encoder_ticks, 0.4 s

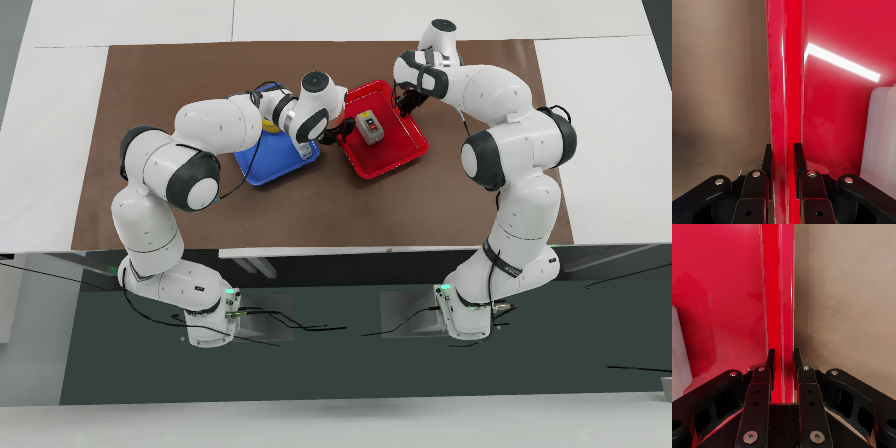R joints 14 25 -3 -104 13 123 -20, 595 -246 31, -13 15 -98, 41 -89 -19, 19. L joints -20 22 -26 -114 6 145 -69, 489 -19 39, 6 -20 -98, 41 -89 20, 18. Camera -157 2 1181, 30 0 -96, -2 -100 -1
2204,2334,2018,863,2195,3450,1823,19,1822,2294,1754,753,2120,3698,1266,18

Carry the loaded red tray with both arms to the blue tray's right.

2196,2333,2030,849,2218,3494,1789,0,1810,2296,1773,737,2144,3725,1236,1
